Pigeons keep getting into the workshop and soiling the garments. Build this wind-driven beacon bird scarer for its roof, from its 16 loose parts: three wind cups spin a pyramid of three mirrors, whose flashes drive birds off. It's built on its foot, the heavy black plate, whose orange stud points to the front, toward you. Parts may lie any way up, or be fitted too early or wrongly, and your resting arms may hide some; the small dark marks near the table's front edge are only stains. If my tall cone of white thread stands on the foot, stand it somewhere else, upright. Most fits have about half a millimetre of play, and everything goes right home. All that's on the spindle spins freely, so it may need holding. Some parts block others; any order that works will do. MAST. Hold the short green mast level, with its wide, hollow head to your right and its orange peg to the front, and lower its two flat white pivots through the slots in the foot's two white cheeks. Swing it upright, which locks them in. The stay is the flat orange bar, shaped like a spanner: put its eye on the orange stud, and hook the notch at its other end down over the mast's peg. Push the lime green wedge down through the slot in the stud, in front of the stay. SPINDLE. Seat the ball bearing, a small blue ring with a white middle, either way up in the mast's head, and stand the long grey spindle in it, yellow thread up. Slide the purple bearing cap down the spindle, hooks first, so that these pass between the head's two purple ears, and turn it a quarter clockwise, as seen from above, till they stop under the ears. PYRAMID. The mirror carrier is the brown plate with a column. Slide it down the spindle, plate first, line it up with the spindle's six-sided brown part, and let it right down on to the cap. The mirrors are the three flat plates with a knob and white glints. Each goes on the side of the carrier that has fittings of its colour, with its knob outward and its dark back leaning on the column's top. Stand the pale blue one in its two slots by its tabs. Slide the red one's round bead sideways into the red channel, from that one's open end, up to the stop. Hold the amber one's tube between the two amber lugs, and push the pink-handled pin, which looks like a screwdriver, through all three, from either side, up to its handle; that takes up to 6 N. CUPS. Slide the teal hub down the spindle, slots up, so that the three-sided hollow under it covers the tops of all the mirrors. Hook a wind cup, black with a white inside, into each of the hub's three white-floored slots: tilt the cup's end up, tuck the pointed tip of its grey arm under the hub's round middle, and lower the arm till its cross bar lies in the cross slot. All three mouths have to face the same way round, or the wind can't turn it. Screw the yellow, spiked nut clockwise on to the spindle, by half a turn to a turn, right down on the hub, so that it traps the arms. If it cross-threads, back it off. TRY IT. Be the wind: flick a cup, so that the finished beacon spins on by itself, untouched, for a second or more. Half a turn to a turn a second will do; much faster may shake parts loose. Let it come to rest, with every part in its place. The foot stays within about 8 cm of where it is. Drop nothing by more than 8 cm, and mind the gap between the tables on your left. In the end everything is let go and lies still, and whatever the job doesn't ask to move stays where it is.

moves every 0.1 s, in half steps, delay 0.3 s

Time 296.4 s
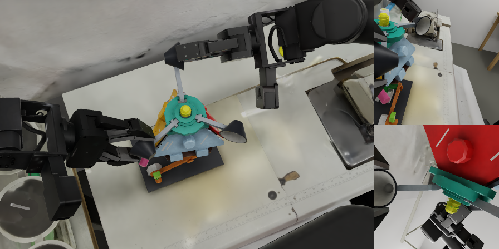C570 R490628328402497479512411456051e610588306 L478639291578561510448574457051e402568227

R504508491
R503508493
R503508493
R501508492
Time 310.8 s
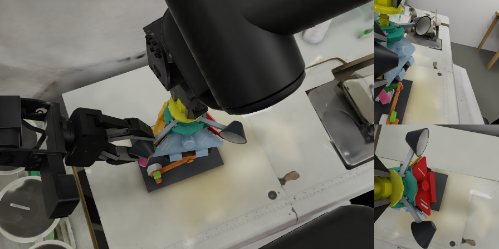C570 R496627304497600503558504419030e561526293 L478639291578561509447574458051e402568228

hold
R498502499
R500504500
R500506500
R500506500e504516515
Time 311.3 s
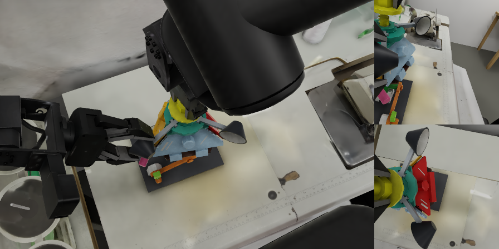C570 R495627304496600503558504419030e562527294 L478639291578561509447574458051e402568228

R500506500e504518517
R497506497
R498506499
R500506500
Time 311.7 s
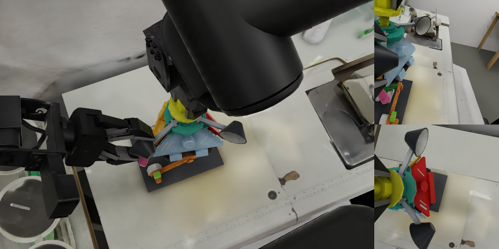C570 R495628304496600503558504419030e562528296 L478639291578561509447574458051e402568228

R500506500
R500506500e503516514
R500506500e504518515
R499506497
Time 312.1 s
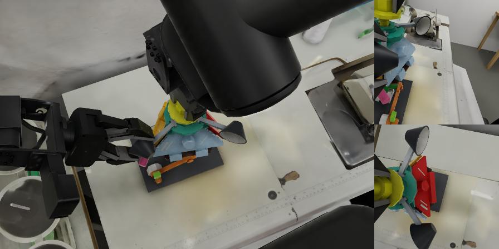C570 R495629304496600503558504419030e562530297 L478639291578561509447574458051e402568228

R500506500
R500506500
R500506500
R500506500
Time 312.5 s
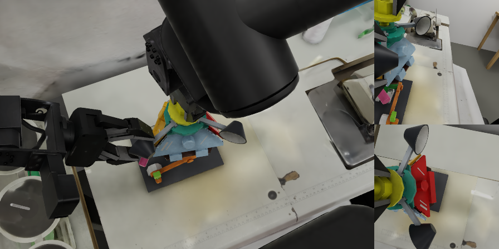C570 R495630304496600503558504419030e562532299 L478639291578561509447574458051e402568228

R501506498e503514512
R502506501e503516512
R499506497
R501506498
